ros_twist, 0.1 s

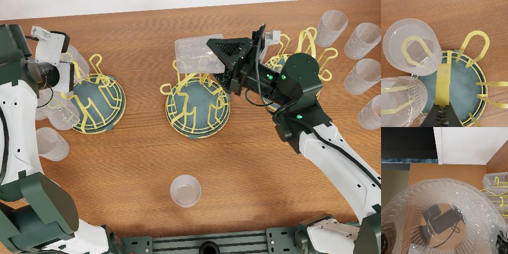R 373 -24 335, 57 82 0, 0 0 -100, 78. L 429 329 213, 55 -11 -83, -23 -97 -2, 5. Camera 15 32 903, 34 0 -94, -6 -100 -2

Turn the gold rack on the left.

right_twist: {linear: {x: 0.000, y: 0.000, z: 0.000}, angular: {x: 0.00, y: 0.00, z: 0.00}}
right_gripper: {position: 0.037}
left_twist: {linear: {x: 0.005, y: 0.001, z: 0.000}, angular: {x: -0.03, y: 0.04, z: -0.72}}
left_gripper: {position: 0.000}
